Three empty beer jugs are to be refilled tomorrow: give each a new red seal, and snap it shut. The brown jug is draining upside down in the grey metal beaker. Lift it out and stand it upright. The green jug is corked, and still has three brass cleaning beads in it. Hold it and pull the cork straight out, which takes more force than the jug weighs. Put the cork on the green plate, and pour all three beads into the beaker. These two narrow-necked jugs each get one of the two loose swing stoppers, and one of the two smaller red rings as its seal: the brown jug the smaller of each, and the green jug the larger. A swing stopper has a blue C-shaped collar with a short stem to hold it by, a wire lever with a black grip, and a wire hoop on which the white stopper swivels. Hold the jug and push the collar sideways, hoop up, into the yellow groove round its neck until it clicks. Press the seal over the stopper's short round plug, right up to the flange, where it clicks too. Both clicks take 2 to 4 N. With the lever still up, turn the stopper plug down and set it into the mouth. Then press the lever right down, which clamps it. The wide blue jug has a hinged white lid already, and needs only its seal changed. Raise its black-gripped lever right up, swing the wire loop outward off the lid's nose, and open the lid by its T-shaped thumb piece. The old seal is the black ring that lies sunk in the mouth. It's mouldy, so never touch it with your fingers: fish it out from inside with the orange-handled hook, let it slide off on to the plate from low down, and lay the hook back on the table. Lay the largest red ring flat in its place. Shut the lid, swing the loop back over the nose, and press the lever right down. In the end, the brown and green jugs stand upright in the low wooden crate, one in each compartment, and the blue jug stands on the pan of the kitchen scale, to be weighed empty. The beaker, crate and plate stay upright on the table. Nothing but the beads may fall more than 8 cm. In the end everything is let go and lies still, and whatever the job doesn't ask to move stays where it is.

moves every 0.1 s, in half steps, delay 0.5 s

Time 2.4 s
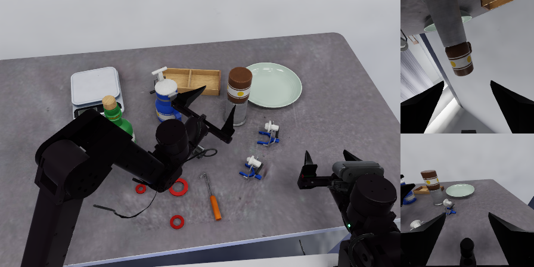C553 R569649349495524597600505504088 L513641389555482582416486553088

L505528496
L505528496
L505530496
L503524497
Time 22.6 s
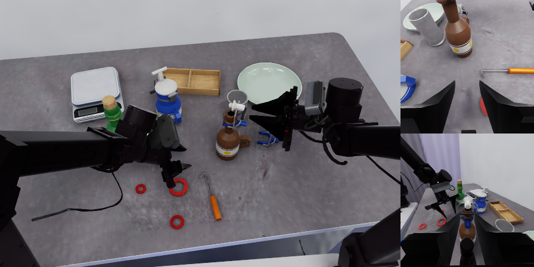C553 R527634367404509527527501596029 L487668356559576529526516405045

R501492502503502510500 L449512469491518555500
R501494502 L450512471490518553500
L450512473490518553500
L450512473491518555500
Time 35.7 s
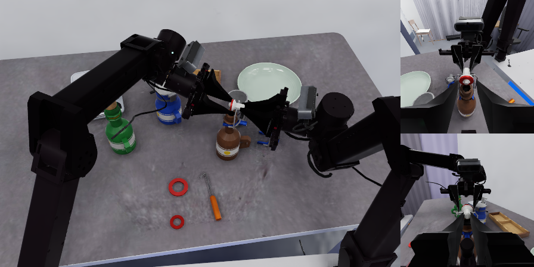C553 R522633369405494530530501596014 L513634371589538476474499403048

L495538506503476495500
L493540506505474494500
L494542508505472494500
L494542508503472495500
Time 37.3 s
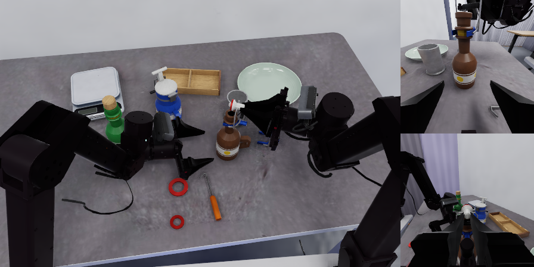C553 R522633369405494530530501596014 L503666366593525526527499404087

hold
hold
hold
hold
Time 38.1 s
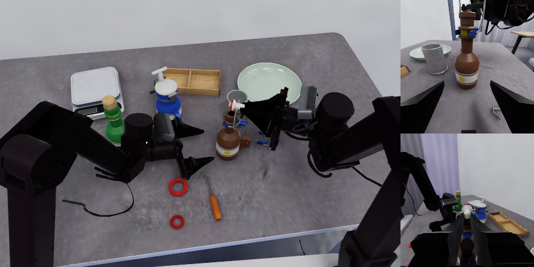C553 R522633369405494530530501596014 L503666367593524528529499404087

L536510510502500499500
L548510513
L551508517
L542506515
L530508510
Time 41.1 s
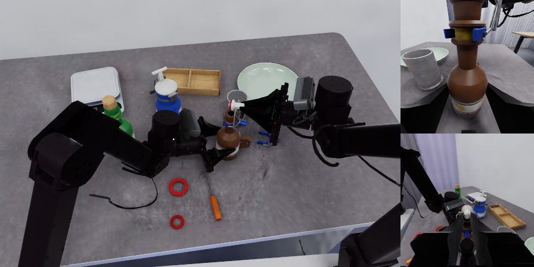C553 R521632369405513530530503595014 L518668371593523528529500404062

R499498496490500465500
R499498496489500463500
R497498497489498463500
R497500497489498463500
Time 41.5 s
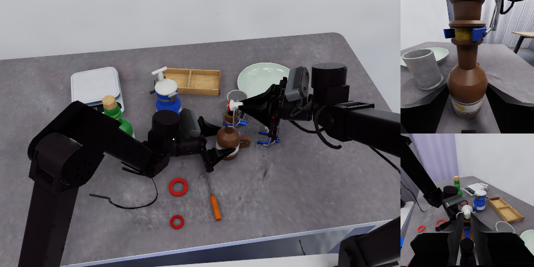C553 R521632369409531528531503595014 L518668371593523528529500404062

R497500497488498464500
R497500497488498464500
R497500497488498464500
R497500497488498464500
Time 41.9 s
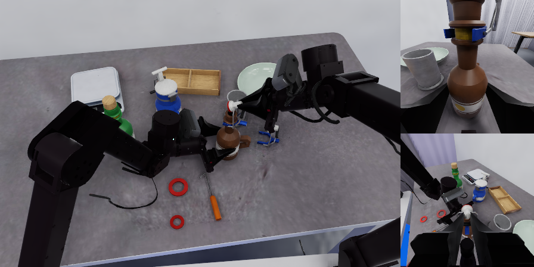C553 R520631369419553526532502595014 L518668371593523528529500404062

R497502497488498464500
R499502496486500465500
R499502496486500465500
R499502496485500463500
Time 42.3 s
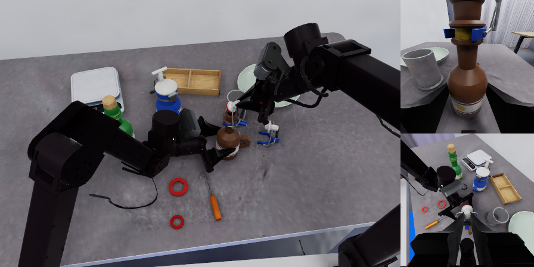C553 R520630370435573521532502595014 L518668371593523528529500404062

R499502496485500463500
R501504496485502463500
R501504496487502470500
R503504495489502476500
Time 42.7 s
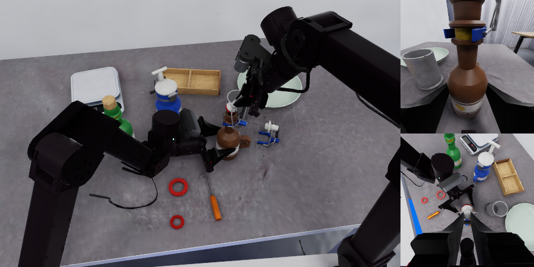C553 R519630370454587514532502595014 L518668371593523528529500404062

R505504494494500485500
R503504495496500493500
R503502495
R501502496
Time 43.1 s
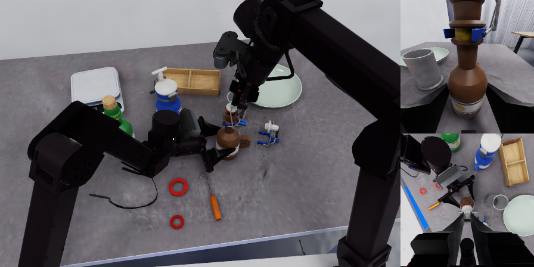C553 R518629370475596507532501595014 L518668371593523528529500404062

R501504496
R499504496
R499504498
R499502496
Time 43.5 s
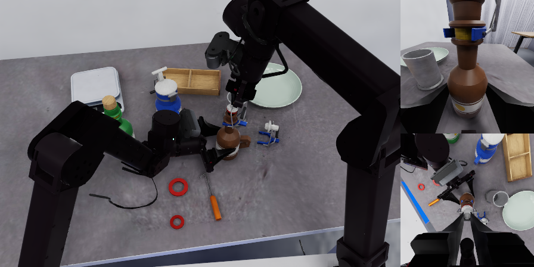C553 R518629370480598506533501595014 L518668371593523528529500404062

R501502496
hold
R499504498
R499508498
R499510498
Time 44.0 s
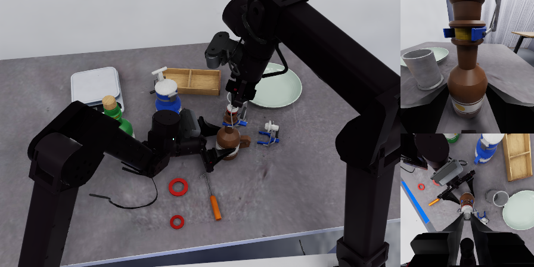C553 R518629370481598505533501595014 L518668371593523528529500404062

R501512498
R499510498
R499508498
R499508498
R499508498
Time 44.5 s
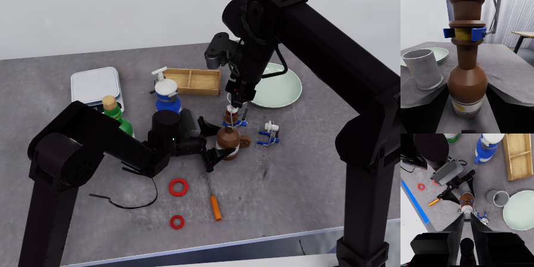C553 R518630370481598505533502594014 L518668371593523528529500404062

R499506498
R501506498
R501506498498500499540
R501506498498500499540
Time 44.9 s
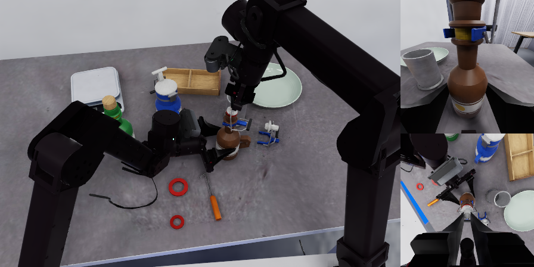C553 R518632370481598505533501595014 L518668371593523528529500404062

R500502500500500500528
R499500502500500500508
R499498502
hold
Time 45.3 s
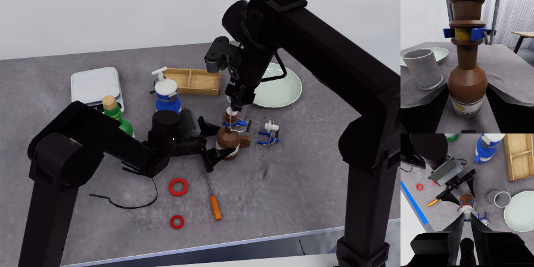C553 R518633370481598505533502595025 L518668371593523528529500404062

hold
hold
hold
R502494499
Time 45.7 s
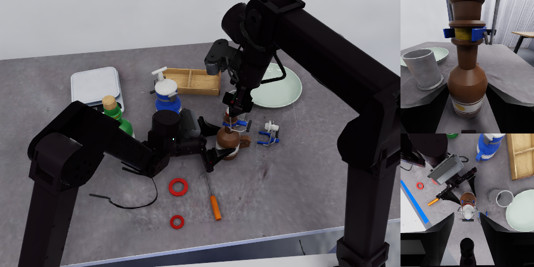C553 R518633370481598504533503594053 L518668371593523528529500404062

R504490499
R515494496505502509500
R525502493509502516500
R529510494513502523500
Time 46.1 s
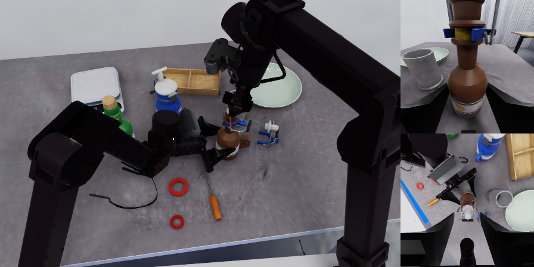C553 R518633370481598504533502594053 L518668371593523528529500404062

R526516495515500529500
R527522494515500531500
R527522494518500532500
R520516496517500529500
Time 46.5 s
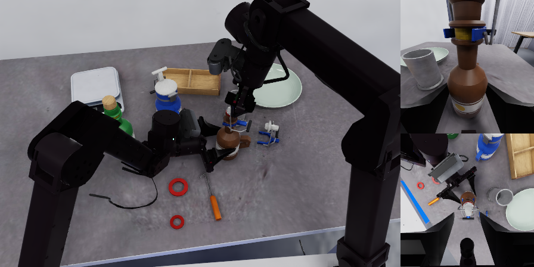C553 R521633368478597505534502594053 L518668371593523528529500404062

R512508499515500523500
R502500501510498514500
R497494503506496507500
R497494503
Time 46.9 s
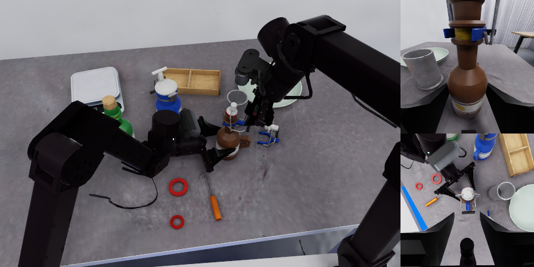C553 R529639366462592513537502593053 L518668371593523528529500404062

R498496501
R498496501
R496496501
R498496501
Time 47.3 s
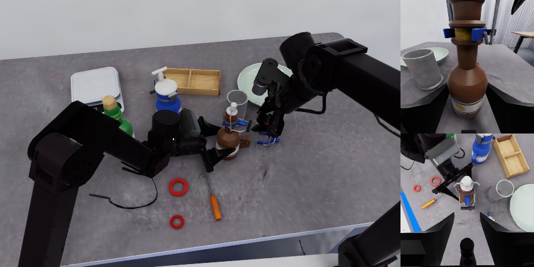C553 R531640365455587518537500593053 L518668371593523528529500404062

hold
hold
hold
hold
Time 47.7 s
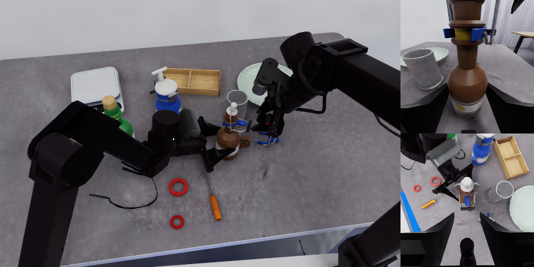C553 R531640365454587518536500593053 L518668371593523528529500404062

hold
R498506501
R499512502500498500500
R495520504500496500500
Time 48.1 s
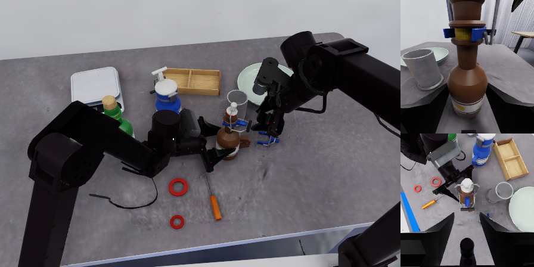C553 R530640365454587518536500593053 L518668371593523528529500404062

R491528507
R487530506
R485526506
R489520505
R493516504
R495510504498500499494
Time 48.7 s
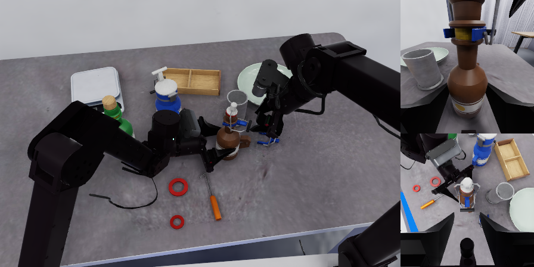C553 R530643366453587518535499594053 L518668371593523528529500404062

R499506502498500499494
R500504500498500499488
R500500500500500500488
R500500500500500500488
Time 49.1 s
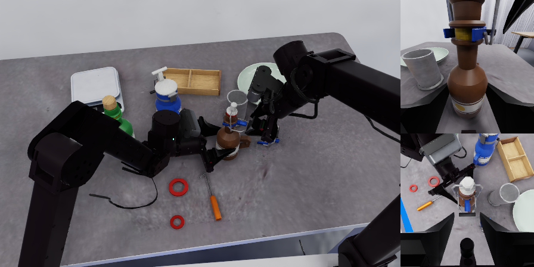C553 R528646367453586518534499594053 L518668371593523528529500404062

R498500501500500500488
R500500500500500500488
R500500500500500500488
R500502500500500500494
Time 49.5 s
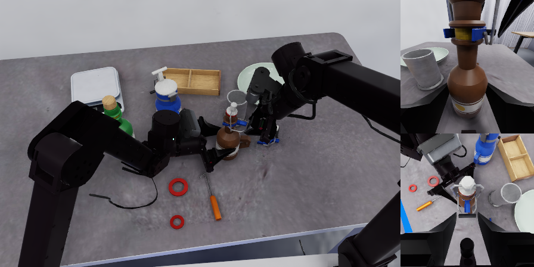C553 R528647367453587517533500594038 L518668371593523528529500404062

R500500500500500500494
R498506501501500504494
R497512503502500508504
R495520504503500512500
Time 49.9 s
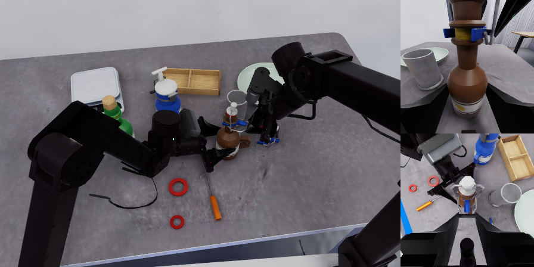C553 R528647367453587517533500594034 L518668371593523528529500404062

R493524504506500515500
R489522505509500516500
R488520508509500516500
R486520508507500517500
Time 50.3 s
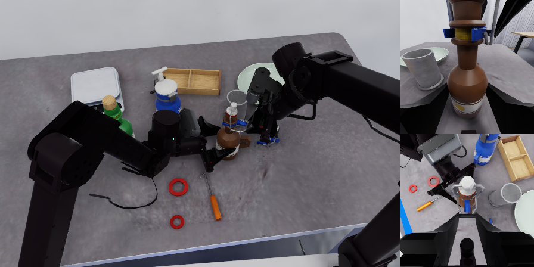C553 R527648367451585517534500594034 L518668371593523528529500404062

R484520509505502517500
R480518510507502517500
R478516510507502517500
R478514510503500512500
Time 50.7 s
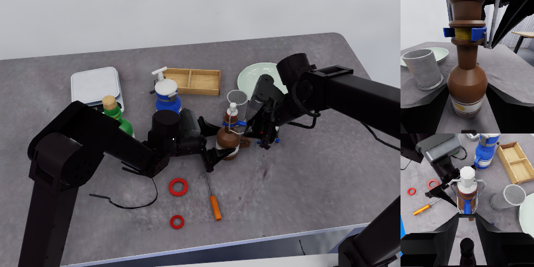C553 R526652367443579520533500594034 L518668371593523528529500404062

R478512510502500508500
R485506506
R492502502 L501500496
R494504502501502502518 L503500495
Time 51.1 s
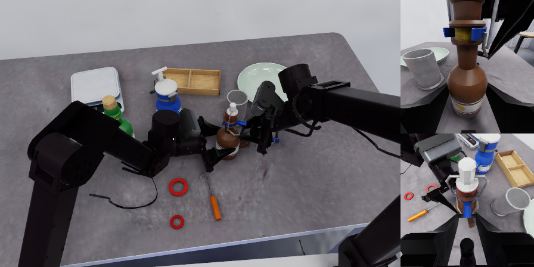C553 R523655368435572523534500594034 L518668371593523528529500404062

R494502502501502502518 L503500495
R498502501500502500512 L503500495
R502504499 L503500497
R502504499 L503500497
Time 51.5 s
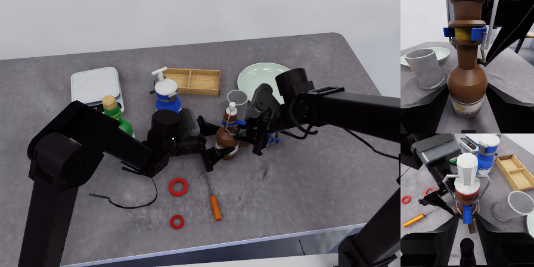C553 R521657369433570524533500594034 L518668372593523529530500405062

L503500497
L503500497
hold
hold
